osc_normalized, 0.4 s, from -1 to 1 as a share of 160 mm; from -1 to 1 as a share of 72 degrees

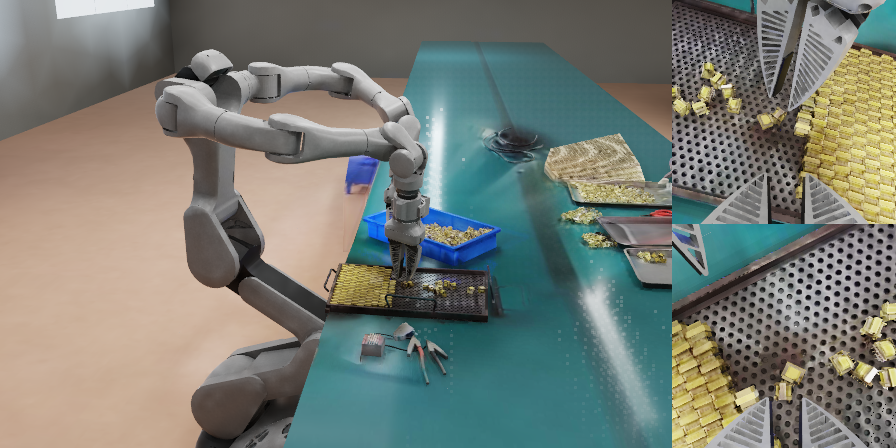R 548 -12 52, -5 16 -99, 97 -24 -9, 19. L 507 96 96, 11 -55 -83, -91 -40 14, 24. Camera 949 -1673 815, -32 88 -34, 94 34 0

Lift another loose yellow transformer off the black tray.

[0.002, 0.002, -0.003, 0.000, 0.000, 0.000, 0.67, -0.001, -0.002, 0.001, 0.000, 0.000, 0.000, 0.61]
